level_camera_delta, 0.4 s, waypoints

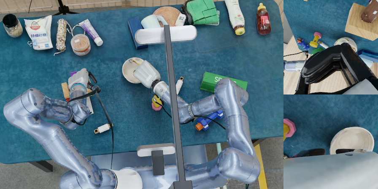R 12 1397 594, -9 98 17, -75 -18 63, 22, tips -6 97 114, -22 113 143, -25 79 89, -39 79 74, -58 82 68. L -177 1307 523, 69 71 10, -41 28 87, 43, tips 5 90 127, 24 125 145, 24 77 86, 39 75 74, 56 75 66. Camera 1474, 0 94 35, 100 0 0

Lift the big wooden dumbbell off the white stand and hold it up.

R500500500500500500507t500500499i500500500 L446536518503521565498
